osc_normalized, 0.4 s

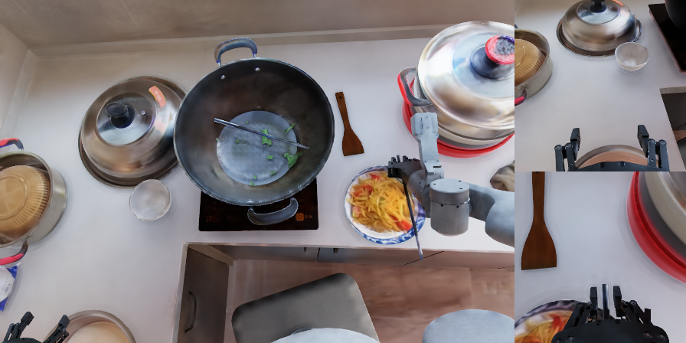R 366 -373 43, 62 -15 -77, -23 -97 1, 20. L 259 425 208, 76 -31 -57, -37 -93 1, 70. Camera 146 -56 874, 36 1 -93, -31 -94 -13

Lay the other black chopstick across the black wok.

[0.000, 0.001, -0.016, 0.000, 0.000, 0.000, 0.43, 0.000, 0.000, 0.000, 0.000, 0.000, 0.000, -1.00]
